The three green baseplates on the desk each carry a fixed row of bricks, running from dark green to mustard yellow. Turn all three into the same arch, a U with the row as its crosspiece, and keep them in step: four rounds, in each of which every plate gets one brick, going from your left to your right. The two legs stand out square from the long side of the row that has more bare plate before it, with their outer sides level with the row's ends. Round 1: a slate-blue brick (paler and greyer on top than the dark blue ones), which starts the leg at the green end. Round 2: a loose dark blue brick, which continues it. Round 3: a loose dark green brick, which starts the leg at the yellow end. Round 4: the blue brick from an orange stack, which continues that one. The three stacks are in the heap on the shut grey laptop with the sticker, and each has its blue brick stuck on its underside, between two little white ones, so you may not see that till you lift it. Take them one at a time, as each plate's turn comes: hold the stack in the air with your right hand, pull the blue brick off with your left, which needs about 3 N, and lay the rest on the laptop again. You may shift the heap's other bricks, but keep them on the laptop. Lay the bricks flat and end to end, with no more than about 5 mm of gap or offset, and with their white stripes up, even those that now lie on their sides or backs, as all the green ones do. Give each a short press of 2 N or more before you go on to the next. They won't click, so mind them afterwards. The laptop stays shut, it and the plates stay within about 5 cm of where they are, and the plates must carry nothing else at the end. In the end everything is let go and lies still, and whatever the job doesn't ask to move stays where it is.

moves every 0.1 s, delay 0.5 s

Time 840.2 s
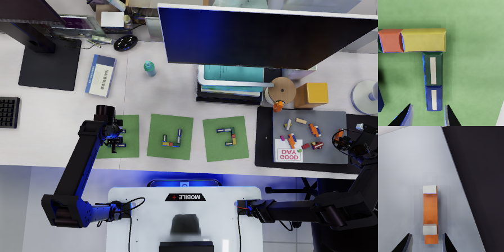C584 R673729256516587546594500466026 L432737263503600504498496600028

hold
hold
L500501501500500500473
L500503501500500499473
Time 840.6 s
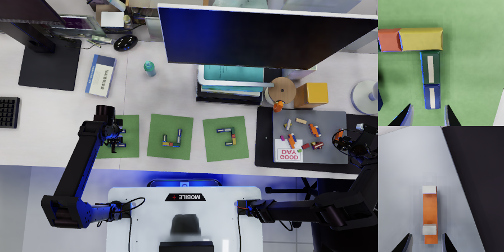C584 R674729256516587546594500466026 L432737264502600505499495600028

L500508501500500499486
L501513500
L501516497497500500500
L500516494496500500500
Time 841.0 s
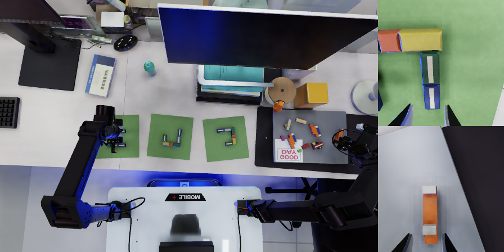C584 R674729256516587546594500466026 L432737264502600505499495600015

L500511495497499500500
L500508496
L500508496
L500508496
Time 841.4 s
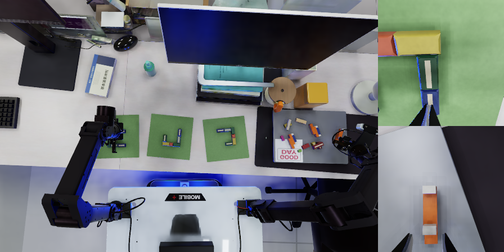C584 R674729256516587546594500466026 L432740264502600505499495600000

L500504499499500500500
L500500502501500499500
L500494502
L501488501
L501490500
L501495499
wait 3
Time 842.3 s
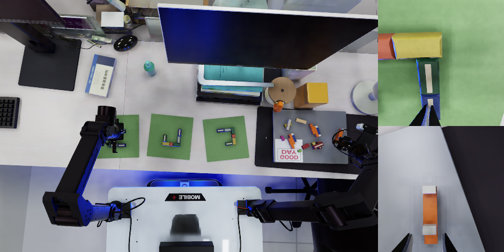C584 R674729256516587546594500466026 L432739264502600506499495600000

hold
hold
hold
hold
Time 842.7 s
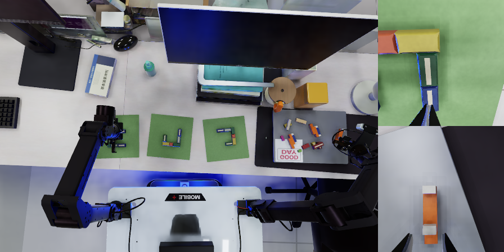C584 R674729256516587546594500466026 L432738264502600506499494600000

R492491500499504501540 L496489496501505501532
R483482500497508503540 L492478492503510501532
R468484505495521504540 L483471484507523503523
R458493509493531506521 L477473477510535506505
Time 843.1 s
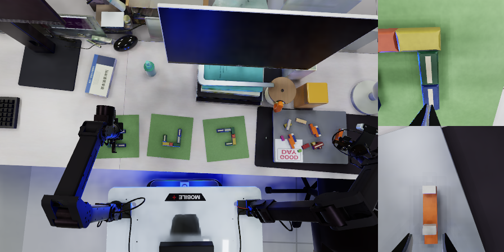C584 R674729256516587546594500466026 L432737264503600505499495600000

R457501512494538504509 L475478474511542509500
R461503510496541501500 L476481476512544511500
R463505509501543496500 L477482479512544514500
R462506510504542493500 L478483480511543517500
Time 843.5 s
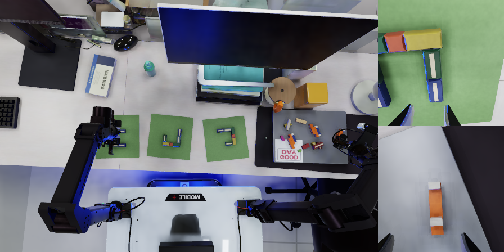C584 R668724256520589541590500456071 L430731262503599510511490599031

R473511510506534493500 L476482479509543520500
R485515508507526493500 L473481478508542522500
R496510503505516495500 L476483479506534519500
R500505501502508497500 L481487481504527516500
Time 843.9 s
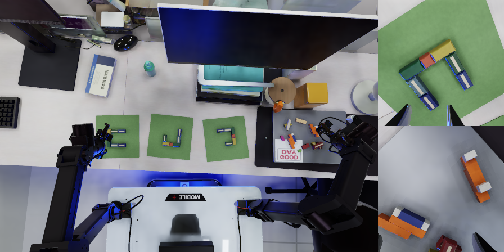C584 R653725261531592524567497426079 L421723252500598522553481583032

R503501500500503498500 L490494490501516509500
R502502499 L497499497500508504500
R501502499
R501502500
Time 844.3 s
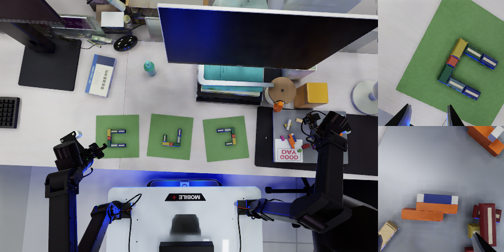C584 R642729264545588515534498406079 L411715243492593537591492541032

hold
hold
L500500502
L499500502
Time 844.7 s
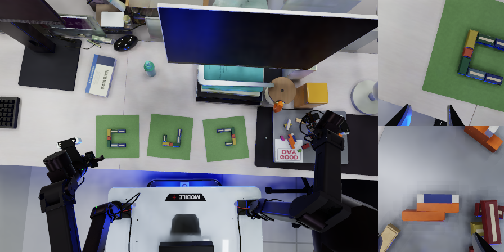C584 R643729264547587514532498405079 L408713240490592538596499528032

hold
hold
hold
hold
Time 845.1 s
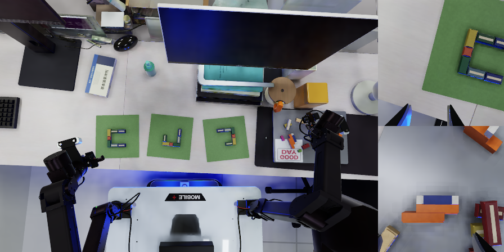C584 R643729264547587514532498405079 L408713240490592538596499528032

R504507501501501500500
R507513502
R510517502502501500500
R510517503
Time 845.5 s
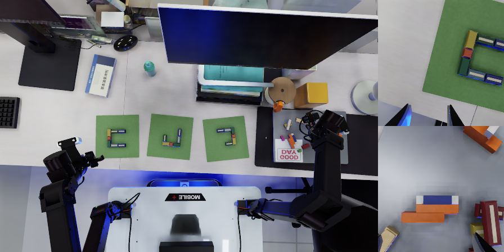C584 R643729264547587514532498405079 L408713240490592539596499528032

R509514504
R507511504
R504507503
R503504502
R501502502
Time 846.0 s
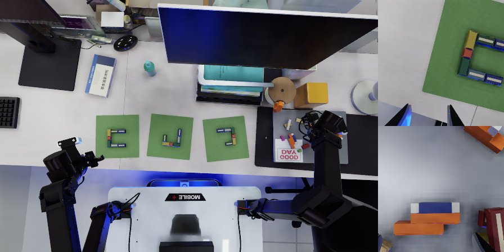C584 R646735265548587514529499404079 L408713240490592539596499527032

hold
hold
hold
hold
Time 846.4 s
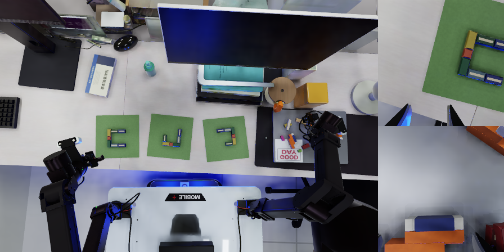C584 R648738265548587514529500404079 L408713240490592539596499527032

hold
hold
hold
R500499500500500500460 L517499500504503496500
R500500499500501500460 L534497499507507493500
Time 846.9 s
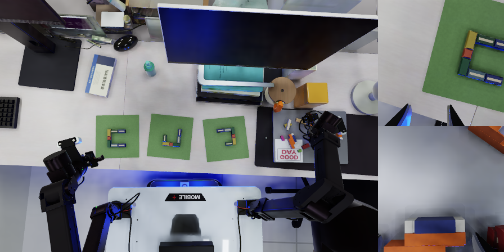C584 R648739266548587514530500404079 L408713240490592539596499527032

R500500499500501500460 L557495499513514486500
R500500499500501500460 L568494499517519481500
R498492499500500500460 L575493500518524475500
R495485498500499500460 L575492500518527473500
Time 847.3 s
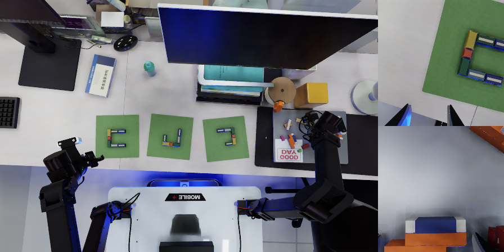C584 R648739266547587515530500405073 L409714240491591539596498527032

R478475495500490498490 L573491500516530472500
R462469494500482497490 L572490499515532472500
R443475492500471497490 L572488499513534472500
R434483491500465496490 L573487498512535472500
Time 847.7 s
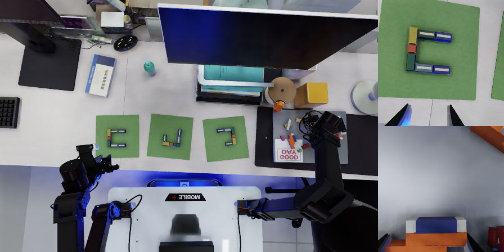C584 R648739266547587515530500405063 L429713239516583553597478505032

R430489490500460494490 L574487498511534474500
R431489493502457492490 L575487497510533476500
R433491493503456491490 L561489499508525482500
R435492494503456491490 L546491501506518487500
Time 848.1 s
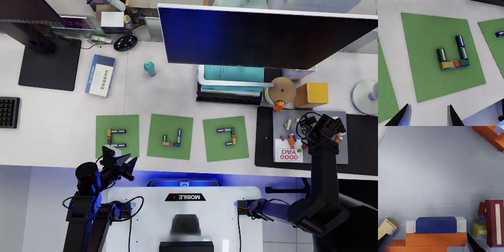C584 R635728263546585525548499412063 L460712238567556548574446459032

R437492494504457490490 L524491502504509492500
R437493493506457489490 L510492501502504496500
R438493492507457489490 L502494500
R438493492508457489490 L502496499
